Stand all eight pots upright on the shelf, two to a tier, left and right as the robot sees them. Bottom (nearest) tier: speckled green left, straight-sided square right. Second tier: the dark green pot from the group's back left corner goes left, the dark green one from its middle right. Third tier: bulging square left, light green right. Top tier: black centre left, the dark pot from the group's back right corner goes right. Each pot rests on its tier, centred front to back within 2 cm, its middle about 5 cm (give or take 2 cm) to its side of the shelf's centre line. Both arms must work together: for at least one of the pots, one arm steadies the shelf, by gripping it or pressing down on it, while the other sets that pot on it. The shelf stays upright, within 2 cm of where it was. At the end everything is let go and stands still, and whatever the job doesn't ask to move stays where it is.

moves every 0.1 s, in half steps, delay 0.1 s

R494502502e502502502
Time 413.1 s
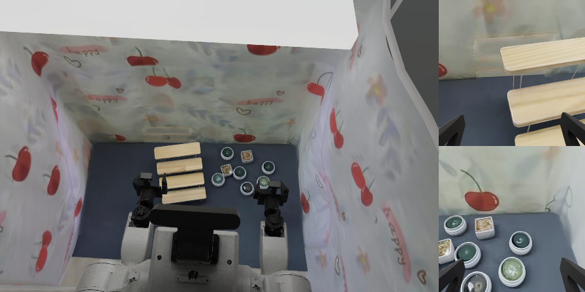C565 R559821357506540592600499494089e544805200 L438820365507538592600500492089e431805207

R479518509496500504500e505504510 L488504501
R459528520492498506500e511510523 L488504501
R430540530490494509500e518516535 L494502500
R420550533487494509500e527518542 L494500500
R408560532482494507500e531520550 L492502500
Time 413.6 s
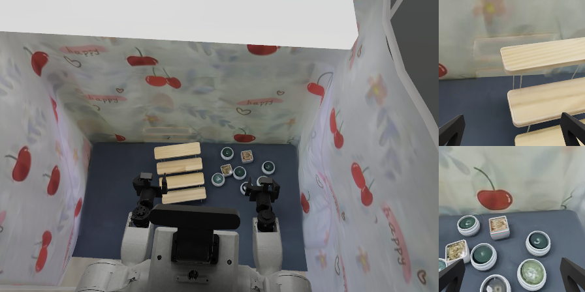C565 R548825361501543590600505496089e546807204 L438820365507538592600500492089e431805207

R400564528480492503500e533520556 L496502500
R397568520480488501500e536518558
R404570510480488497500e538516558
R418574499477490491500e537512556
R427572492477488489500e535510554
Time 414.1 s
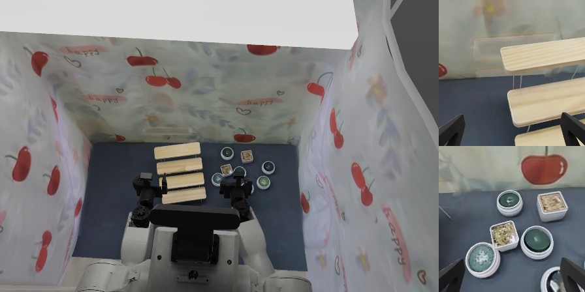C565 R520840366492557582600509504089e554811217 L438820365507538592600500492089e431805207

R443564489479490487500e531508548
R463556488483492487500e528504540
R479544489487494489500e524502529
R493530490492496492500e515500517
R504518496496498494500e508500506
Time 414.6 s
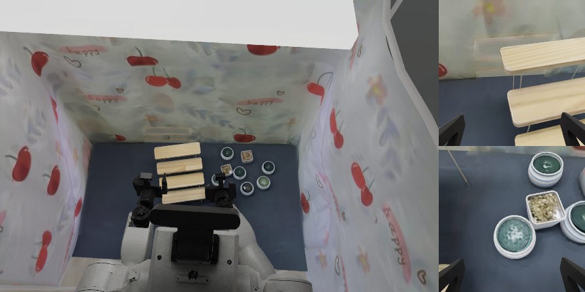C565 R506852363490568572599503511089e560813227 L438820365507538592600500492089e431805207

R506512496
R506510496
R506510494
R506510496
R504508496
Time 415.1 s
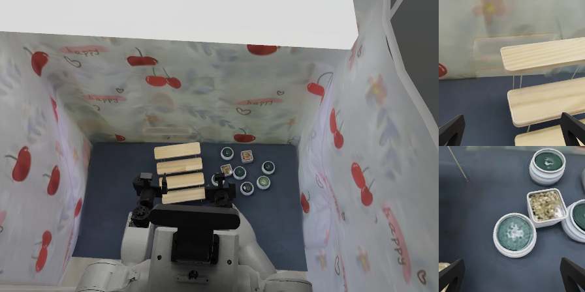C565 R506853363490569572599502512089e561813228 L438820365507538592600500492089e431805207

R502504498
R502502498
hold
R500528508500500500489 L509492523496512500460
R499556518500500500489 L521486547490524501460
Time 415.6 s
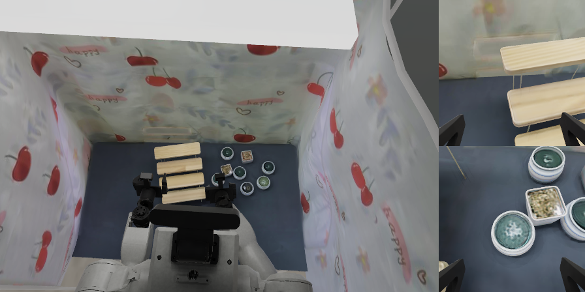C565 R507855363491570571599501511086e561813228 L439820366508539592600500491081e430805208

R499548516500500500494 L513480545496520502460
R498534534 L509474550498518504460
R491534551 L521488549492526500462
R493520545 L516490541494518500479
R492508535 L509480552496518504500
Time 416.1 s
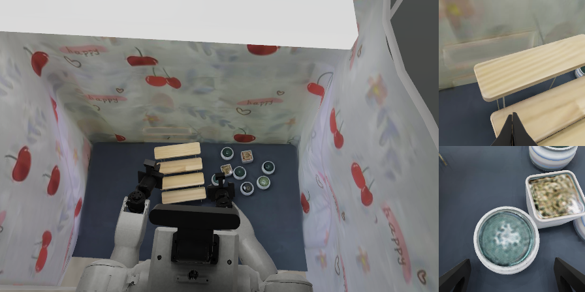C565 R508868369492571570599499511077e560814234 L443818376526546585596499471000e419809223

R490504531 L521490553490526503500
R490504527 L522490561494520502500
R493498524 L508482564
R495496512502500502460 L508490534
R494496506500500502460 L509498510
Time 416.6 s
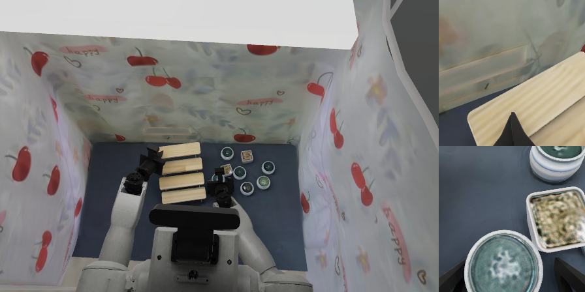C565 R507869375492570571599500512070e558814240 L447815388535549580592500460000e410811239

R496498502500500502460
R494496502500500502460
R494496502500500502460
R496486500
R496478498
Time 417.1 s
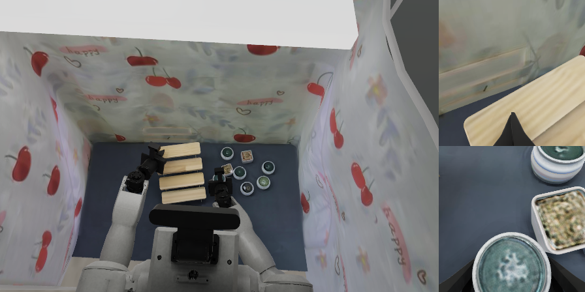C565 R507869375492570571599500512064e558814240 L447815389535549579591499460000e411811241

R499460484
R501440476
R504434464e526494466 Le488496501
R509440455e532492464 Le486496501
R514452459
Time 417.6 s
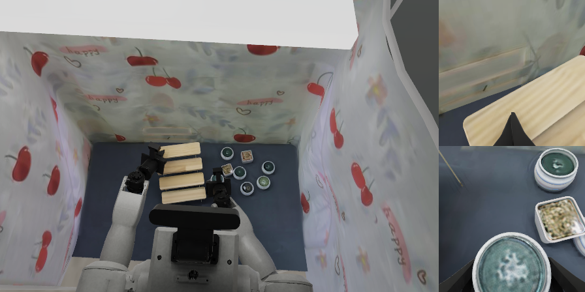C565 R505857370491570571599501512064e559814235 L448816389536549579592499460000e411811241

R509456453
R507458451
R505458454
R506478472e531492484
R509484475e534492492
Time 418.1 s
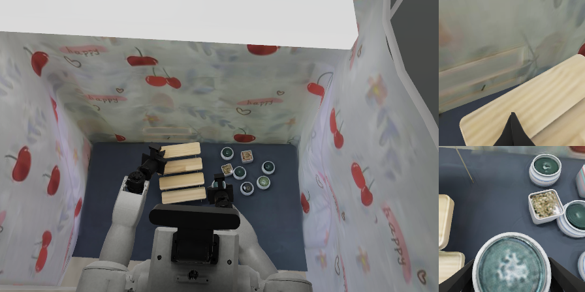C565 R506847359491570570599501512064e564812226 L448816389536550579591499459000e410811241

R513480481
R507476480 Le484496501
R503484478 Le482496501
R503488480
R503488484e520494495
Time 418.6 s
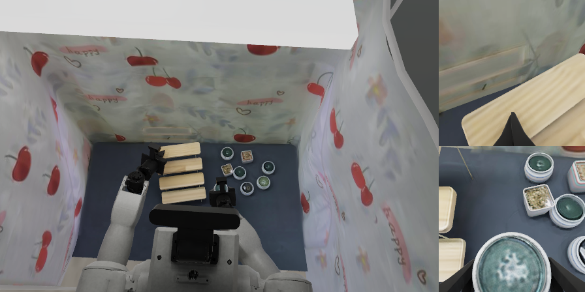C565 R508843355491570571599501512064e568811224 L448816389536550579591499460000e408811241

R503488486e522494499
R505490488
R503486490
R502490492
R500496494
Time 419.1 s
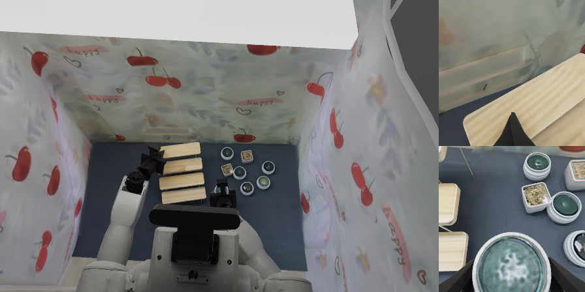C565 R509841352491570571599501512064e571810222 L447816389535550579591499460000e407810241

Le488496501
Le488496501
hold
hold
hold
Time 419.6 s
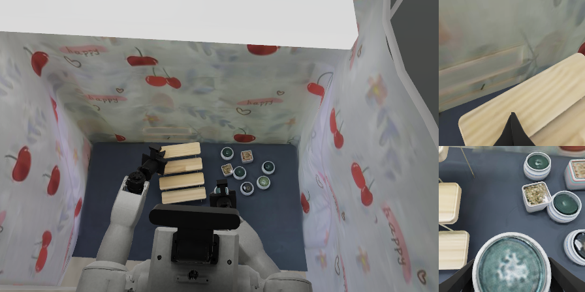C565 R509841351491570571599501512064e571809222 L448816388536550579591499459000e406810241

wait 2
R494500500e500500502
R478498501502496500490e503502510
R454498501502488502490e503504522
R432498504502482504490e504506538
R422496509502480504490e505508550
R414496507502478504490e508508560
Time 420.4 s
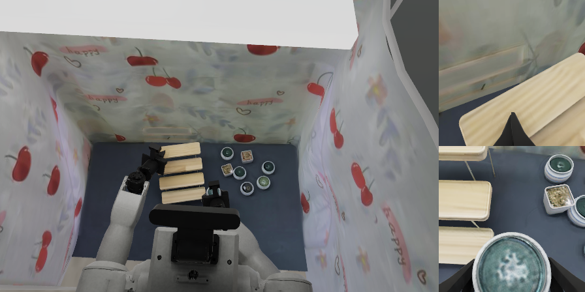C565 R498840350484570570598502520064e572810226 L448816388536550579591499459000e406810241

R410498501502474502490e508506564
R412498497502472500490e510504566
R419502493502474500490e510502566
R425506490502476498490e512500565
R437510488502476496490e512498561
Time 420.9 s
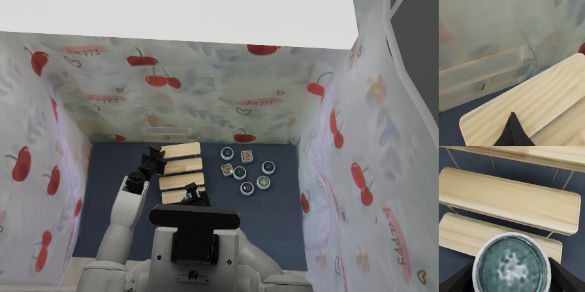C565 R475840346467569564590504542064e573811240 L448816388536550579591499459000e406810241

R447508489502478496490e509498554
R461510492502484496490e509496546
R474508496502488498490e508496536
R486504501502492498490e505498522
R496502504e503498510
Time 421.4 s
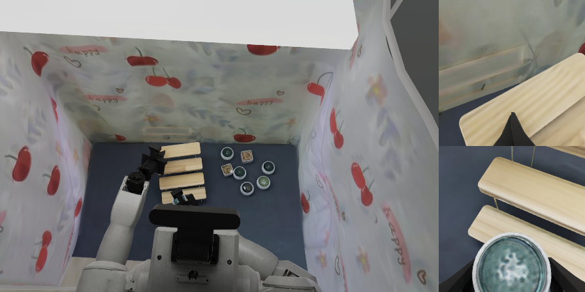C565 R463843342459570559583501556064e575811250 L448816388536550579591499459000e406810241

hold
hold
hold
hold
hold
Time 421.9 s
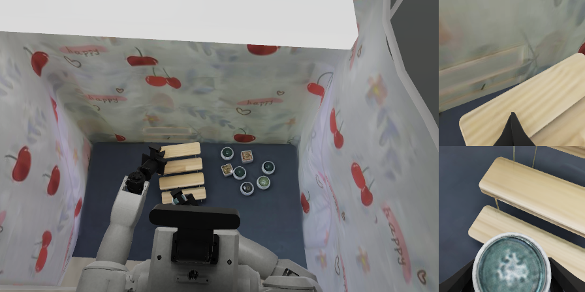C565 R463843342459570559582501557064e575811252 L448816388536550579591499459000e406810241

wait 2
R486508507 L494512506
R475514514 L487524511
R469520520 L489528509
R461514520e476504537 L494520504
R465516520e482500539 L500514500
R473520526 L498516500
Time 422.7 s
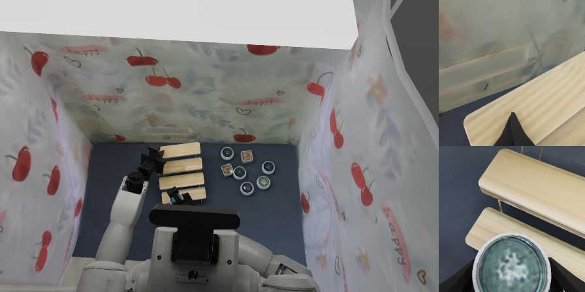C565 R458849344459571558582500558064e572811256 L446819390535549580592499460000e405810241

R483518523 L498516498
R489518517 L498514498
R494512508 L498514498
R494506506e503496518 L498512498e488496501
R498504502500500500514e505496516 L498512498e488496501
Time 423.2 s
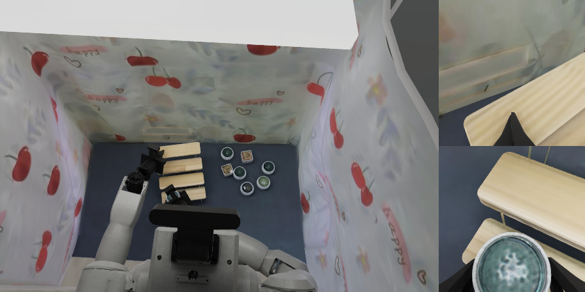C565 R454853348459570559582500557064e569812260 L446819391536548580591499460000e405810242

R500504502500500500513 L498512498
R500500502500502500513 L498512498
L496512498
R502504498 L496510498
R502504498 L496510498
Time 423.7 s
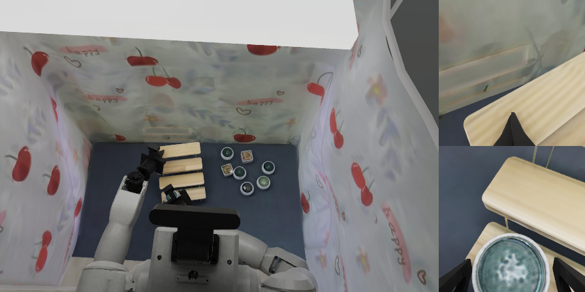C565 R453852349459569559582500557075e569811262 L446819391536548580591499459000e404810242

R502504498 L498510498
R507494490 L496510498
R513484481 L496510498
R520472469 L498510498
R524464470 L498510498
R523466475e534492494 L496510498
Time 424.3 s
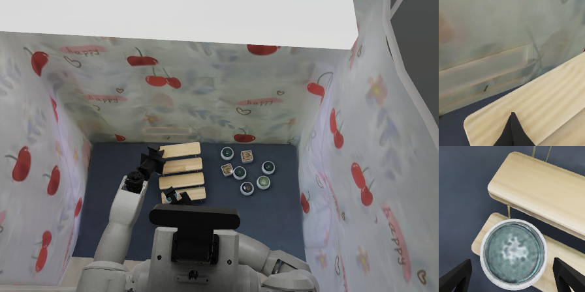C565 R456849345459570559582500557075e572811260 L446819391536548580591499459000e404810242

R515478483e526492502 L496510498
R514478493 L498510498
R510478495 L498510498
R508478494 L496510498e484494499
R506482494 L496510498e482494501
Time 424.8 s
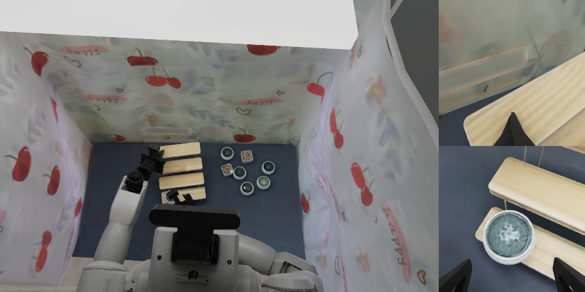C565 R459843341459570559582500557075e576810258 L446819391536548580591499459000e404810242

R506486492 L498510496
R506486494 L498510496
R508486496 L498510496
R508486498 L498510496
R506492498e510496507 L498510496
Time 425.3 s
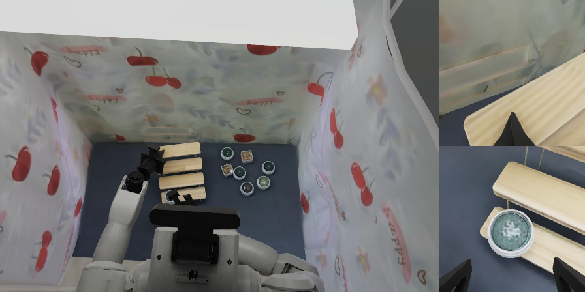C565 R460840340459570559582500557075e577810258 L446819391536548580591499459000e403809242

R502498498e508496508 L500510496
R504498504 L500510496
R500496504 L498510496
L498510496
L498508496
L498510496
L500510496
L500510496
L498510496
L498510496
L498510496
L498510496
R502500504e502500498 L498510496
R507496516500500504500e502500492 L500510496
R516492533502502508500e499502484 L500510496
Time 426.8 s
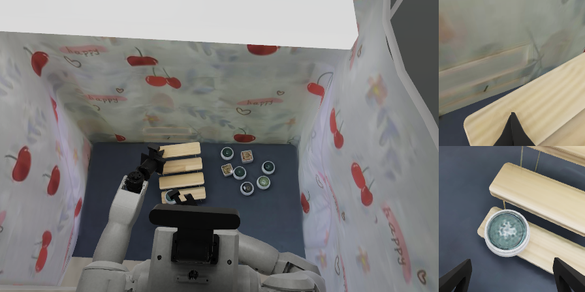C565 R461839340459570559582501557075e578809258 L446819391536548580591499459000e403809242

R529488554507506510500e496504474 L498510496
R540490562507508512500e494506466 L498510496
R550494563505506512500e491506458 L498510496
R568500568505506510500e491506452 L500510496
R584506567506508508500e491504448 L500510496
